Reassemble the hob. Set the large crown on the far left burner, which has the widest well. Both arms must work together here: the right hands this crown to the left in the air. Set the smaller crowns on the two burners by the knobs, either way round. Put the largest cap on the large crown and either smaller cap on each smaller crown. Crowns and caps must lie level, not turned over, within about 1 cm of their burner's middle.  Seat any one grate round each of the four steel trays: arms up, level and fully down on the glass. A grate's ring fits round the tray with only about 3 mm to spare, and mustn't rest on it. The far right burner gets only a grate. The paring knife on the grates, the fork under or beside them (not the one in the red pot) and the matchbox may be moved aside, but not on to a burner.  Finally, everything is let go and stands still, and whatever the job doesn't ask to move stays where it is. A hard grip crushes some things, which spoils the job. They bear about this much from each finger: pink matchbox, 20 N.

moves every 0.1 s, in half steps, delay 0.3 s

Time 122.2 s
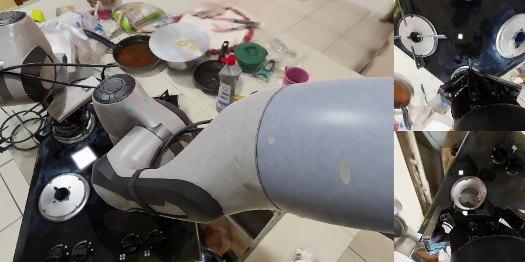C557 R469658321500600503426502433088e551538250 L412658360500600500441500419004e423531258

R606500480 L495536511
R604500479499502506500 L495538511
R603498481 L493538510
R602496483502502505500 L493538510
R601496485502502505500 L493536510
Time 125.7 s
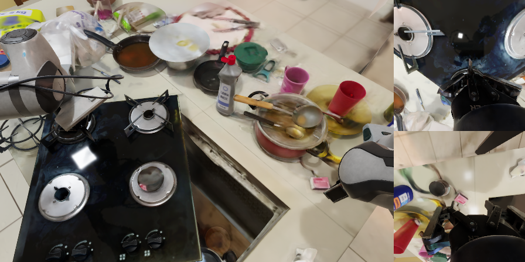C557 R599668315493599510419500442088e585522229 L411667360500600500441500420004e424535263

R561532545
R550526540
R547522537
R544520533502500501500
R539518531
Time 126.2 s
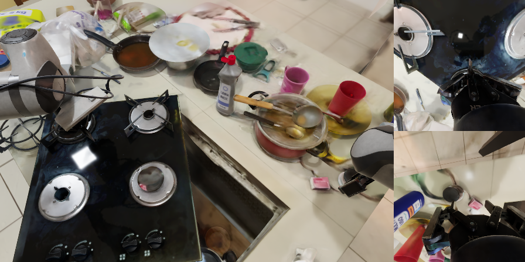C557 R611673320493599510418500443088e587525239 L411667360500600500441500420004e424535263

R533516528
R528516526
R526516525
R524516524
R523514526
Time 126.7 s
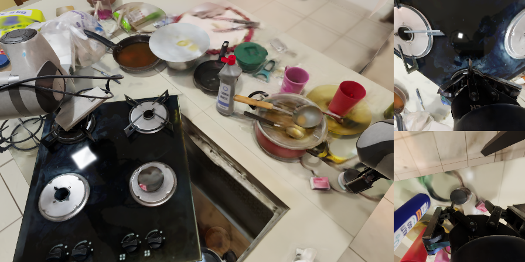C557 R616675322493599511418500443088e588527243 L411667360500600500441500420004e424535263

R518512524
R512510521
R507510519
R505508518
R504508515
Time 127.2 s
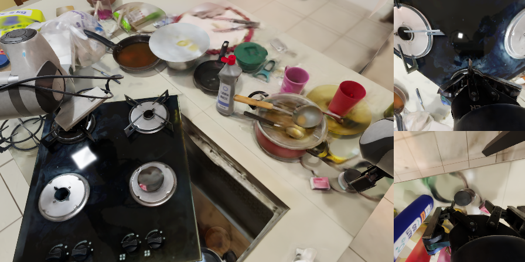C557 R619676323494599511417501444088e589528245 L411667360500600500441500420004e424535263

R502506510
R500504504
hold
R496498498
R496496498
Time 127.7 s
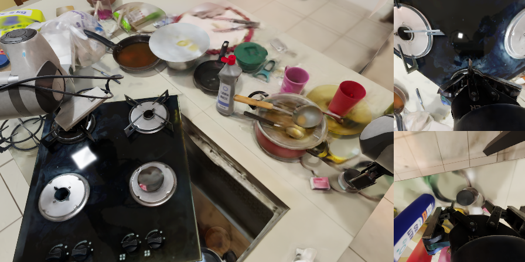C557 R620678326493599511418500443088e589529247 L411667360500600500441500420004e424535263

R497496497
R499496497
R499496497
R499496497
R499496497
R499496497
R499496497 L501500498500502500527
R499496497 L501500498500502500527
R499496497 L501500498500500500527
R499496497 L501500498500500500515
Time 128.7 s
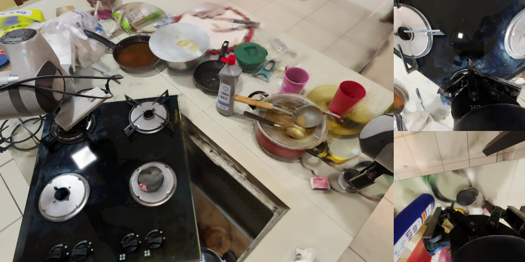C557 R620678326493599511418500443088e589530248 L411667360500600500440500420004e424535263

R499496497
R499496497
R499496497
R499498497
R500500496
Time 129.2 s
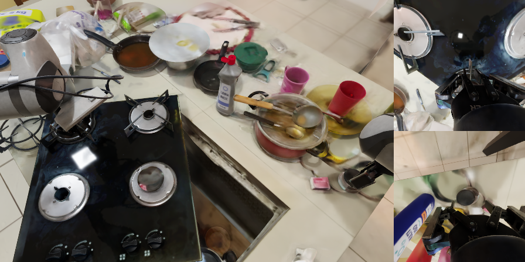C557 R620677326493599511418500443088e589530248 L411667360500600500440500420031e424535263

R500500496
hold
hold
R502512501502492501500 L500470500
R501524503502482501500 L500440500
